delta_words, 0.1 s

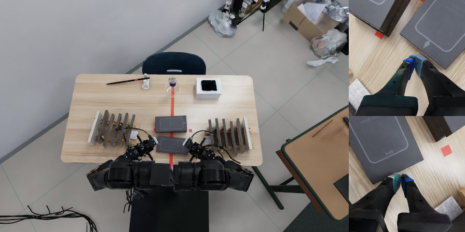R 81 1182 220, -38 84 39, 56 -13 82, 0. L -135 1181 240, 45 77 45, 54 16 -83, 0. Camera 1210, -1 94 33, 100 1 0

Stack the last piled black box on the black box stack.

R right 12 down 11 ccw 1 tipright 2 L left 3 down 11 away 3 tipaway 1
